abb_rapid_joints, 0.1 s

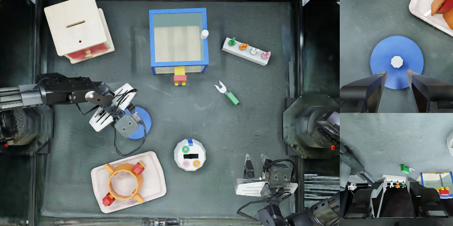R joints 49 4 32 -30 92 149, -90 -251 115, 73 2 -68, -1 100 2, 34. L joints 16 1 39 -33 42 83, 24 123 62, -30 -32 -90, -72 69 0, 28. Camera 0 -2 870, 5 0 -100, 1 -100 0
T_ROB_R: MoveAbsJ [49.1,3.9,31.9,-29.5,91.7,149.4], vmax, fine, tool0;
T_ROB_R: g_MoveTo 34.0;
T_ROB_L: MoveAbsJ [16.3,0.6,39.1,-33.4,41.5,82.7], vmax, fine, tool0;
T_ROB_L: g_MoveTo 28.1;

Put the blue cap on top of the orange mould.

T_ROB_R: g_MoveTo 34.5;
T_ROB_L: g_MoveTo 30.3;
